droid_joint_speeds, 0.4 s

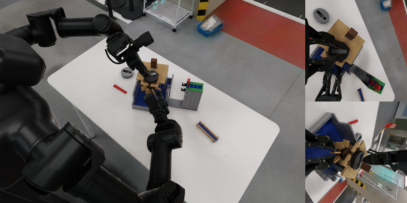R joints -20 -43 43 -96 -14 4 17, 513 -68 82, 59 71 -39, 81 -48 34, 15. L joints -77 25 -73 -85 121 56 58, 536 -4 177, 41 -22 -88, -47 -88 0, 24. Camera 17 -490 976, 42 37 -83, 65 -76 -1

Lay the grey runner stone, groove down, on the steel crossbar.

[0.13, -0.20, -0.08, -0.19, -0.08, -0.02, -0.03, 0.84, -0.08, 0.22, 0.09, -0.16, 0.23, 0.08, 0.12, 0.55]
